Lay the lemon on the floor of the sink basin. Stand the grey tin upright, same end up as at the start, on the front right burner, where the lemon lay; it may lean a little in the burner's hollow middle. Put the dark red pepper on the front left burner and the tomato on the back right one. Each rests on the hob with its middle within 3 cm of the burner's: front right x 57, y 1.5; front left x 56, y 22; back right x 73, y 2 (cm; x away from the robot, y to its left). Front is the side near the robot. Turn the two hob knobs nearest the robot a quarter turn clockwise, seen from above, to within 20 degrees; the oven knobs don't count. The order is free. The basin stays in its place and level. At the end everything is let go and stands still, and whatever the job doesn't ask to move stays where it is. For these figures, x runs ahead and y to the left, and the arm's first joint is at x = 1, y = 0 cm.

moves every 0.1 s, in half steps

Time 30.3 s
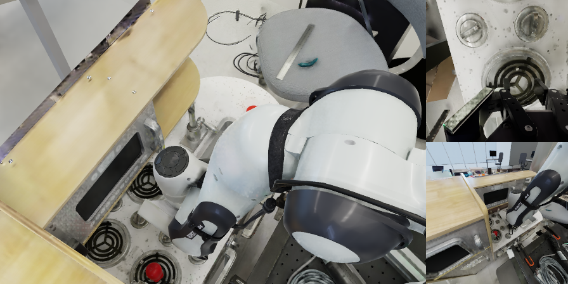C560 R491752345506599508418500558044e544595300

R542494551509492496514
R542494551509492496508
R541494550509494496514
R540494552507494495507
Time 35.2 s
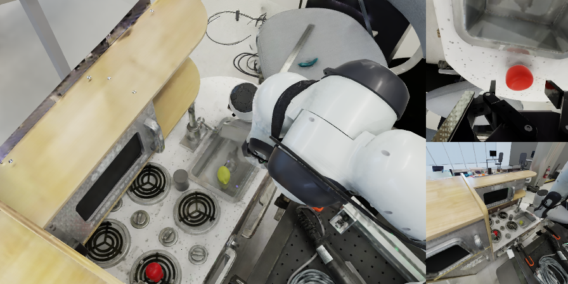C560 R537753425516586548405500532072e548616322

R500516509
R501514510
R502514508
R503520511
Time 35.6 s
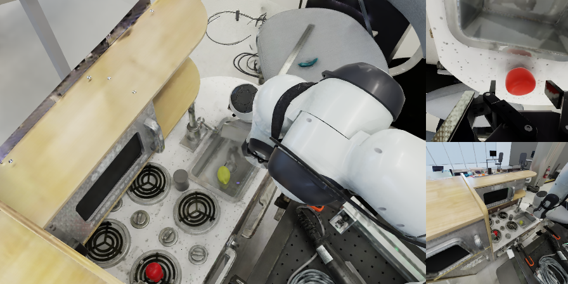C560 R537757428516586548405500532072e548620324

R502518508
R500510509
R501510507
R502512508
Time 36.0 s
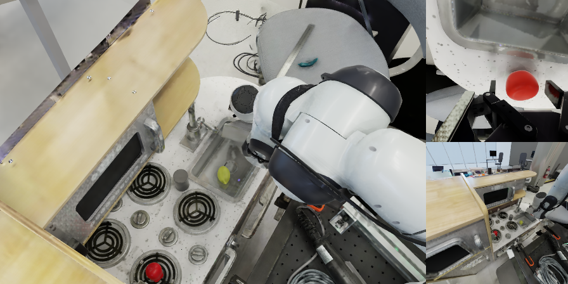C560 R538760429516586548405500532072e549623325

R502508505
R498504503503500499460
R499502502503500499460
R500502500501500498460
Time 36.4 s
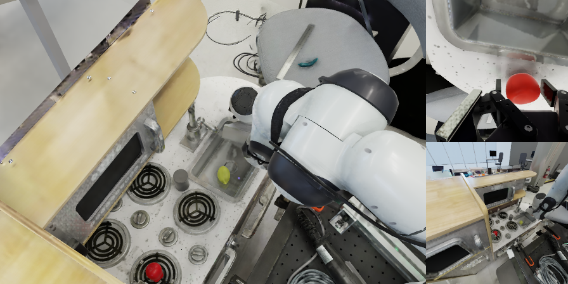C560 R538762430516586548405500531055e549625325

R502498501500500500460
R501496503500500500460
R500498500500500500460
R498498499500500500460
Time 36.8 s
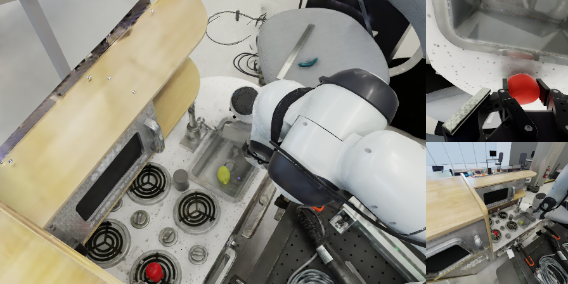C560 R538762430516586548405500531044e549624325

R500498500500500500460
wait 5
R496478486
R491456475500498500490
R484444459503492499490
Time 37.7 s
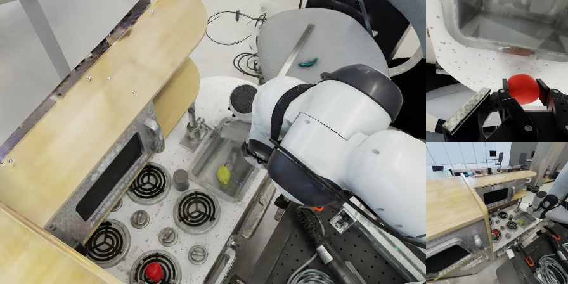C560 R536756427515586548405500530044e548619322

R484450455505488498490
R482460451505486498490
R479460452504488500490
R474458451504488500490
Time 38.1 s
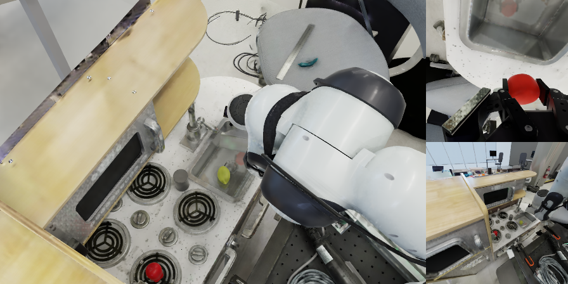C560 R531747417511585552402500521044e543611313

R474462451505486498490
R470468451505486498490
R465470451504486500490
R465472453504488500490
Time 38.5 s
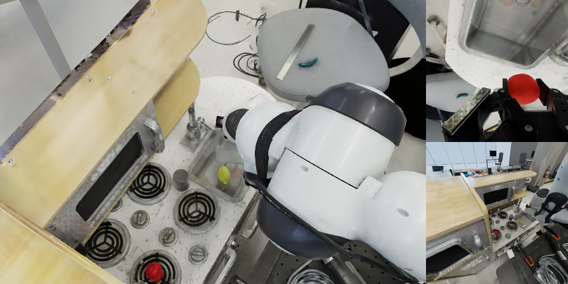C560 R524740406506583556401500510044e539606302

R465474451504488500490
R461478451505488498490
R460480453504486500490
R455482457504486500490
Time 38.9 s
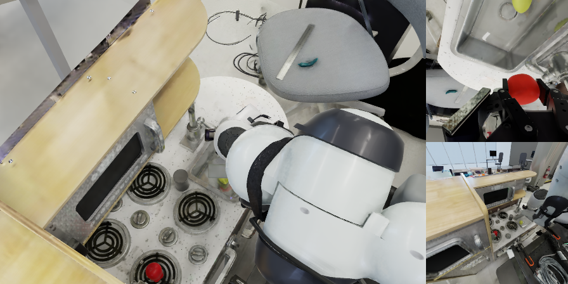C560 R515736396500581558400500500044e536604290

R457484458506486501490
R453486458506488501490
R451490457506488501490
R451494461504488500490
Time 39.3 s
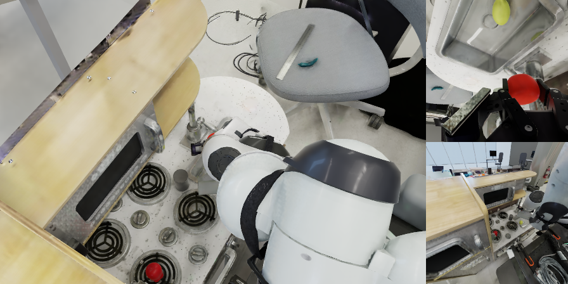C560 R505734386494580560400500490044e535604280

R451496466504486500490
R446500465506486501490
R443502466506486501490
R442508468506488501490
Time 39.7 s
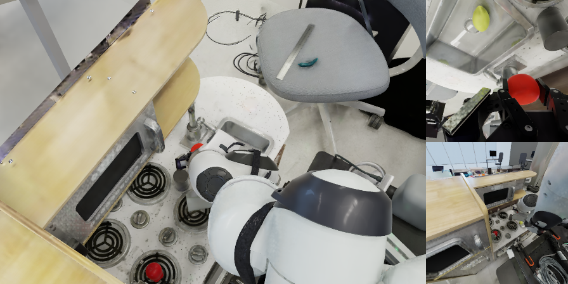C560 R494734378488578561402500480044e533607273

R443508471506488501490
R440512476506486501490
R439514473506486501490
R439518478505486503490
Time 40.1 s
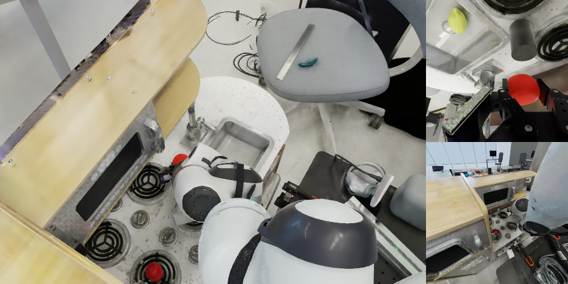C560 R482737371481576563405501470044e532613267

R438520479503488502490
R439526482503488502490
R438528484503486502490
R441534487503490502490
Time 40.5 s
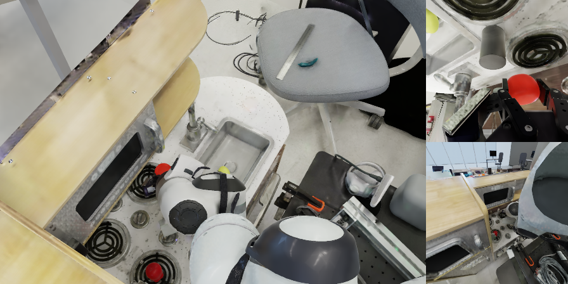C560 R469742367474574562408501461044e531620265

R441538490
R463524496
R470524500
R475526504
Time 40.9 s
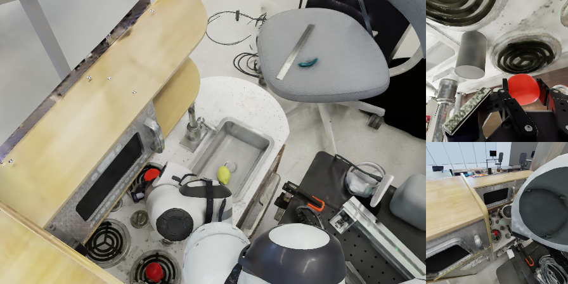C560 R462747366474574562408501460044e530627265

R467534502
R478522502
R490516506
R493516508
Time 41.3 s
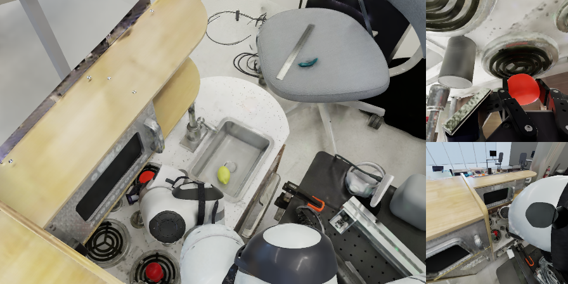C560 R459752367474574562408501460044e530632267

R491522509
R492520507
R493516505
R494514503
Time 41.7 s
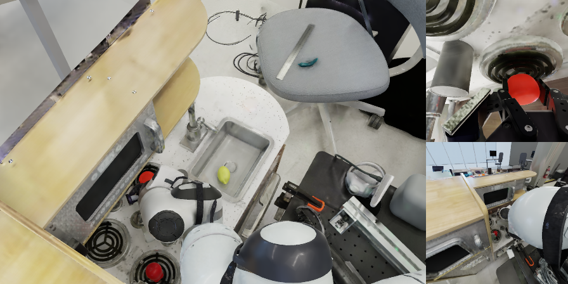C560 R458755368474574562408501460044e530635269

R493516505
R495512504
R496508503500500500514
R497504501500500500514
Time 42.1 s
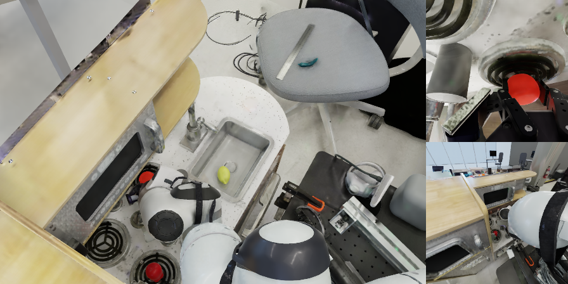C560 R457757369474574562408501460044e530637270

R496502500500500500514
R497502501499498502508
hold
hold
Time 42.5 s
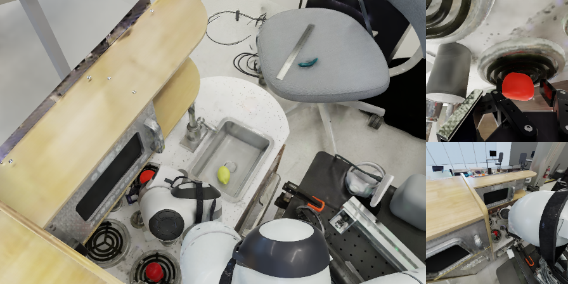C560 R457757369473574562408500460058e530637270

hold
R497500496
hold
hold
R508484486
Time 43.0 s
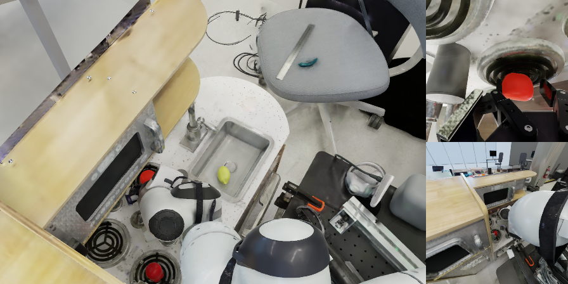C560 R457757368473574562409500460058e530636270

R516466472
R528452463
R536448465
R546456475491500495509
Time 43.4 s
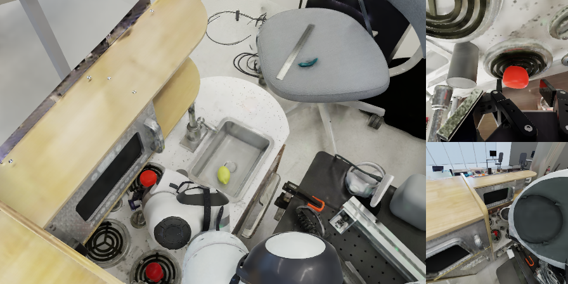C560 R462748362473574561408500460059e530626264

R551462483484498491509
R554468493478496490509
R559476501479496493500
R538494498487496495500
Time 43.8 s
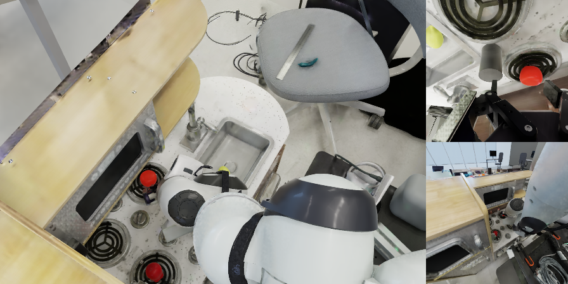C560 R473742361477583551409500458069e533609274

R530494500489496496500
R530496500490498494500
R540492506487498495500
R525492509492498498500
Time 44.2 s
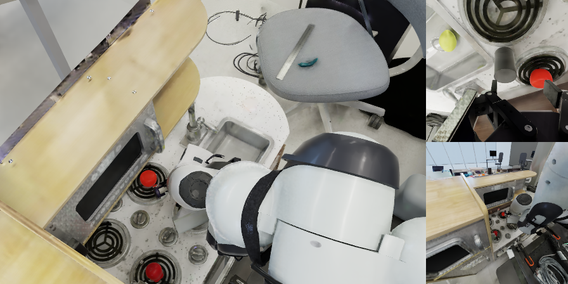C560 R480741362479587545410500457069e537601284

R528488499489498496500
R539476496484496491500
R531474501488498493500
R510486506
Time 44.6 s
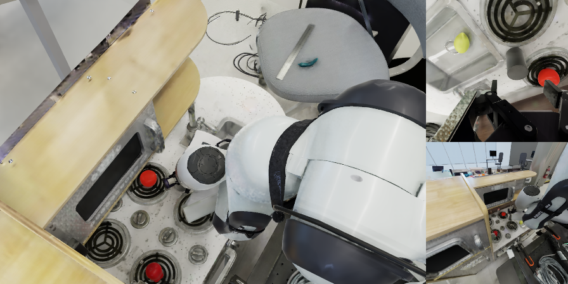C560 R486737363482591538410500456069e543592292

R497512489
R496508491
R500494509
R502496505
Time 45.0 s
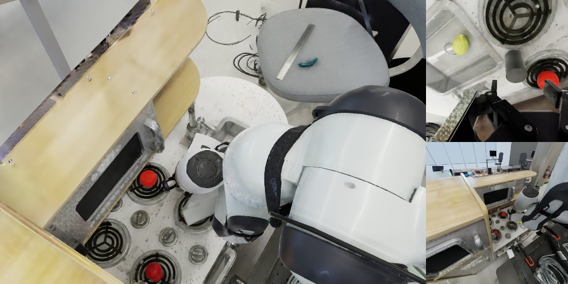C560 R485738362482591538410500456069e542593291

hold
R500502496
R502500501
hold
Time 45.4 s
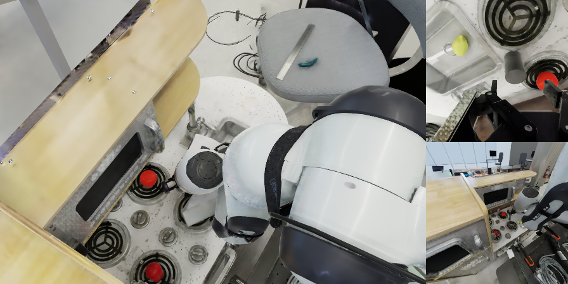C560 R485738362482591538410500456069e542594292

hold
hold
R494520510
R488542521
R484558528
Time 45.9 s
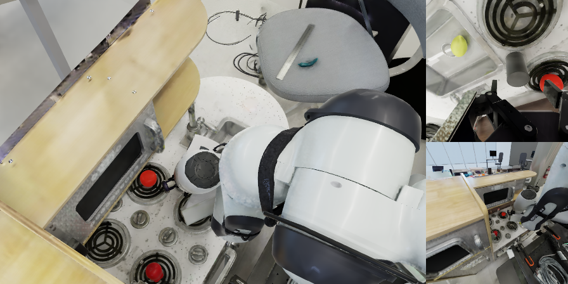C560 R484744364482591538410501456069e540597293

R485550523
R487534516
R491518509
R493518508
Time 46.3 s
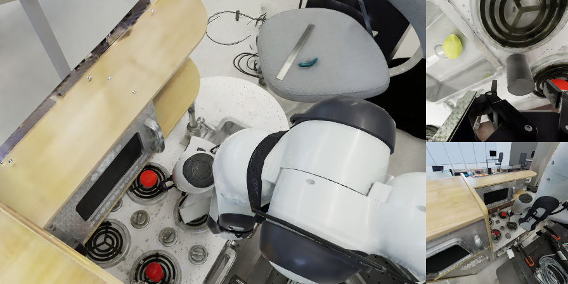C560 R483750367482591538410501456069e538605297

R493518508
R493522508
R494518506
R494514506
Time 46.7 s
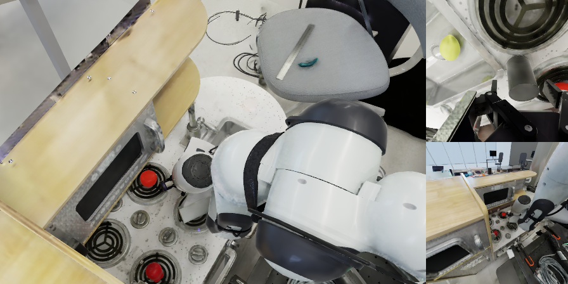C560 R482753369482591538410501456069e537608298

R494514506
R494516506
R496512503
R496506503499498502460
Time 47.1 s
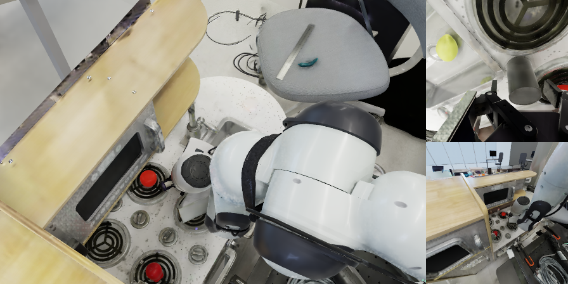C560 R481756370482591538410501456068e537610299

R497504501497498501460
R497504501497500501460
R497502501500500500460
R498500499500500500460
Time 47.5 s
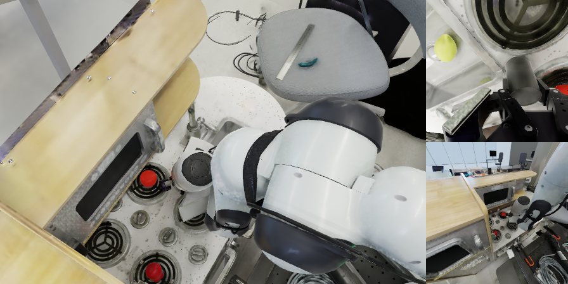C560 R481756370481591537410500455043e537610301

R501500498500500500460
R502500501500500500460
R500500500500500500460
hold
R503480490
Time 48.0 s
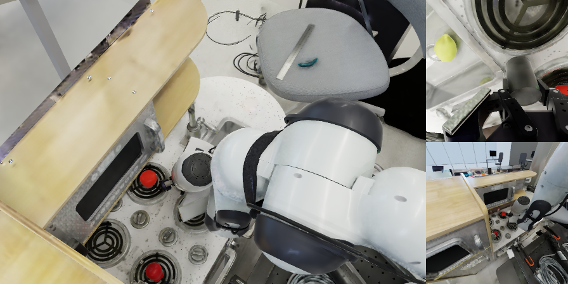C560 R481756370481591537410500455043e537609300

R507458483500504500490
R515444469501516498490
R520448461501528498490
R520462447501532498490
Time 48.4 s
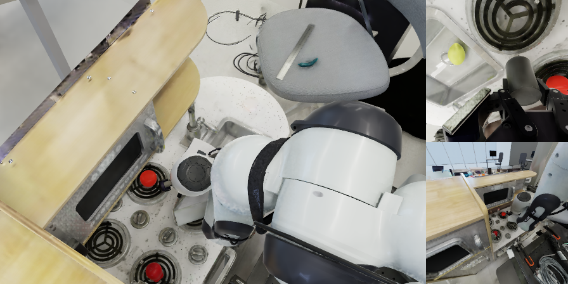C560 R484746363487591539405500468043e538601291

R525468447500532500490
R528478449500532500490
R527486447503532499490
R514494467503518499490
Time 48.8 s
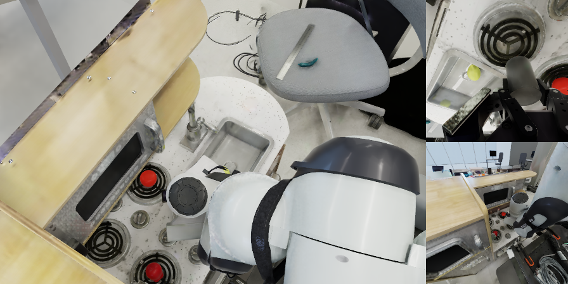C560 R489743354495591541401500489043e538596278

R511506472503516499490
R517516482500520500490
R513518473500520500490
R501508478500510500490
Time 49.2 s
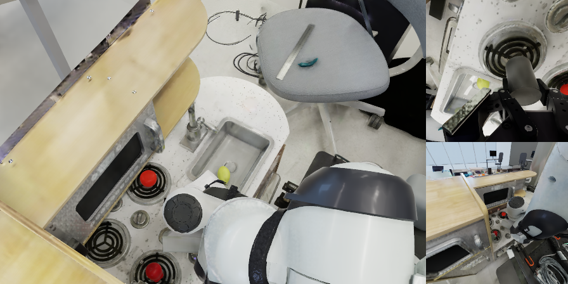C560 R492745347501591541400500502043e537597270

R503510495500504500490
R505516503
R500520496502502501490
R496518491
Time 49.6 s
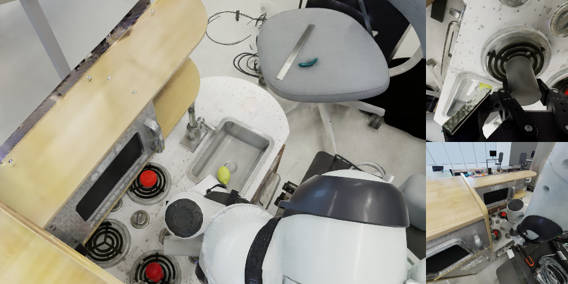C560 R493748346502591541400500504043e536599269

R497514494500504500490
R501512498
R499514497
R497512496
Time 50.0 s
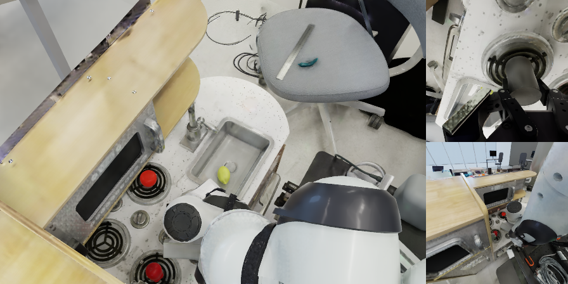C560 R493750345503591541400501505043e535602268

R496506500501500503518
R496502503502502501518
R499502502500502500518
R499502502500500500511
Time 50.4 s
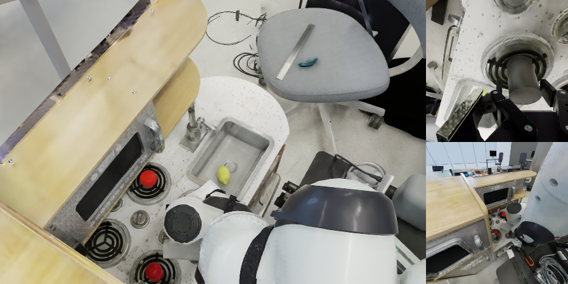C560 R493751345503591542400500506058e535602268

hold
hold
hold
R499482497
R500462496
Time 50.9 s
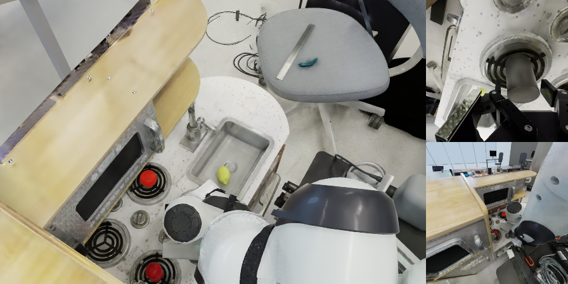C560 R492749345502591542400500506061e536601268

R501442494500500500511
R504438493501500498511
R503442495501500498513
R503444495
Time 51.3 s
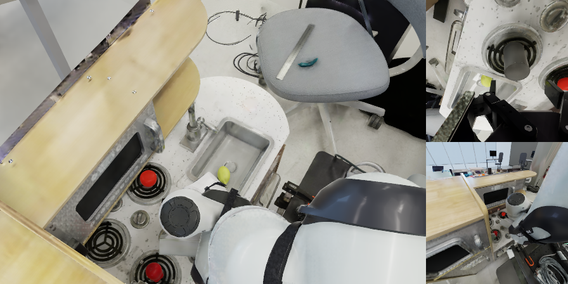C560 R492739344502591542400500506072e540593265

R503442495
R505442496
R505466496
R504488497
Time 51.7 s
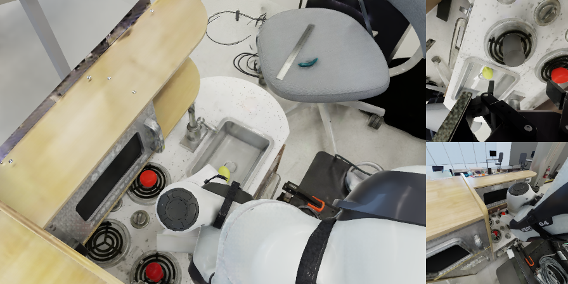C560 R492728343502591542400500506076e545585263

R503502502
hold
hold
hold
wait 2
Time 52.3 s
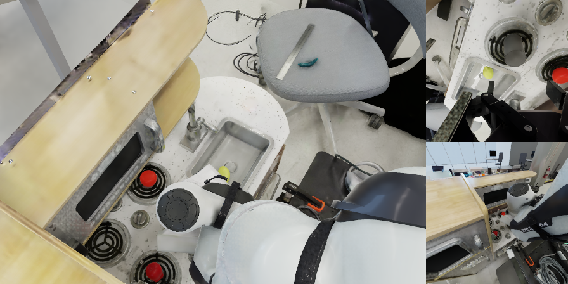C560 R493729343503591542400500506076e545585263

hold
hold
hold
hold
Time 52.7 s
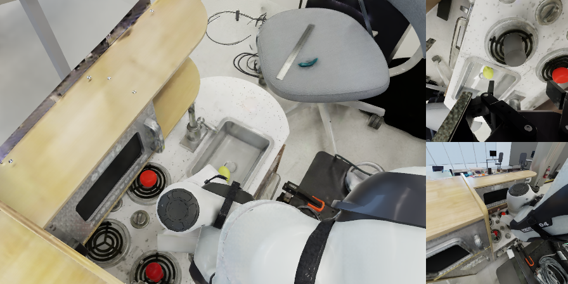C560 R493728343503591542400500506076e545585263

hold
hold
hold
hold
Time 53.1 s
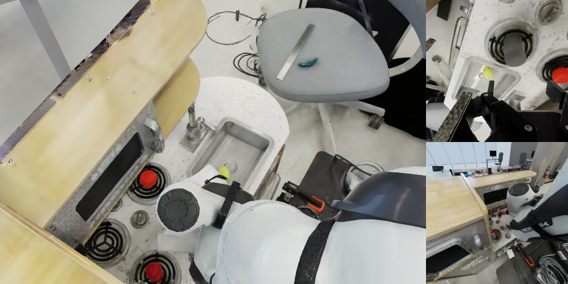C560 R493728343503591542400500506076e545585263

done
